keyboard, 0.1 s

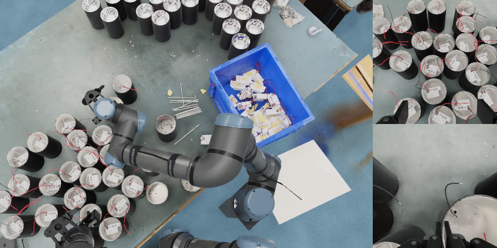R -360 1310 432, -24 94 25, 72 -1 70, 7. L -349 1048 -27, -33 88 34, 74 2 67, 88. Camera 1482, 0 96 28, 100 0 0

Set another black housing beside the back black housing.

R> a5 f5 w5 x7
